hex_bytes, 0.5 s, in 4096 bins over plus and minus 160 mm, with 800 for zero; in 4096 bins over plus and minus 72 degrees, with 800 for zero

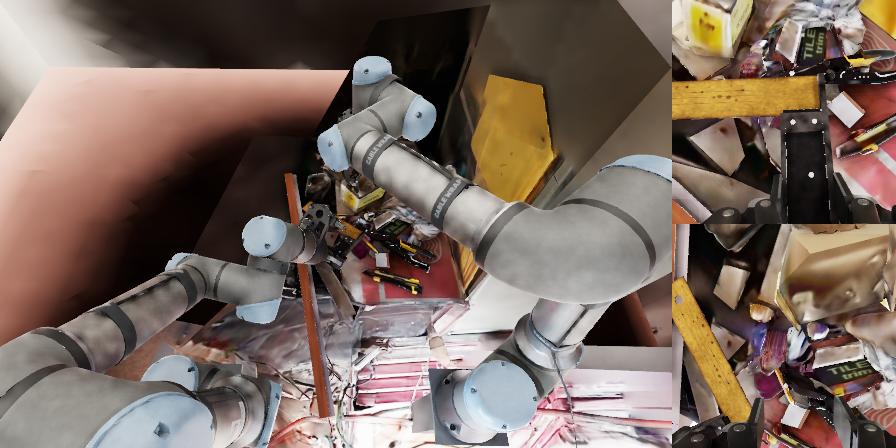R 75 771 578, 2 99 -16, 92 5 39, 52. L -3 850 419, 43 85 30, 75 -16 -64, 39. Camera 960, 0 86 51, 100 0 0

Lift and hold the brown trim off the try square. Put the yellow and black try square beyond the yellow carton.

228933A7D80C896560861E4D5D59978DB82771EFF9
